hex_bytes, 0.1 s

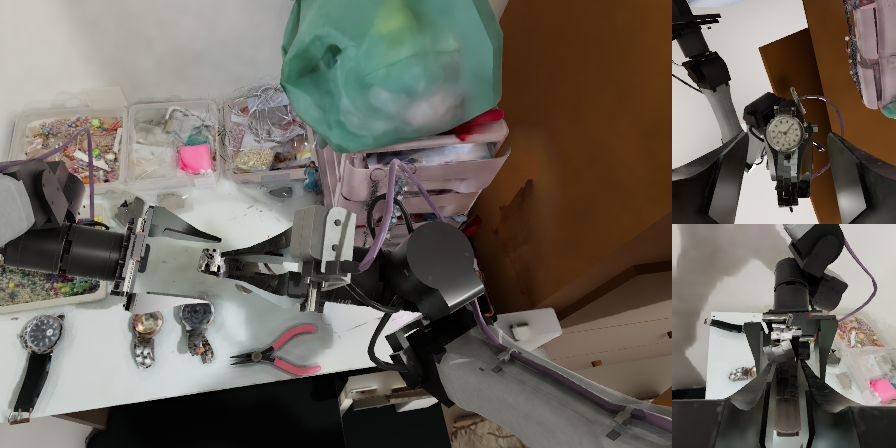R -71 449 190, -99 -10 6, 8 -21 97, 16. L -113 519 214, 92 40 2, 11 -29 95, 65. Camera 673, 7 88 47, 100 -8 0

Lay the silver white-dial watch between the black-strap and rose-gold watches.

800800800800800800FFF7FD7F88068057FE7F4400
